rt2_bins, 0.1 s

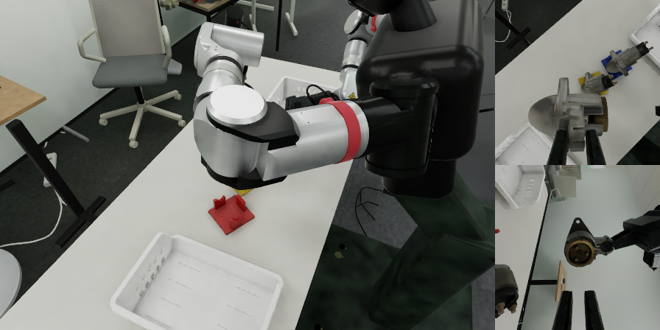R 301 -19 316, 66 75 -2, 2 2 100, 11. L 404 120 408, 29 -27 -92, -66 -75 1, 17. Camera 41 691 913, 31 -61 -73, -89 -45 0

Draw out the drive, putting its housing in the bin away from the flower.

0 131 132 129 125 131 127 104 128 128 128 128 128 128 254
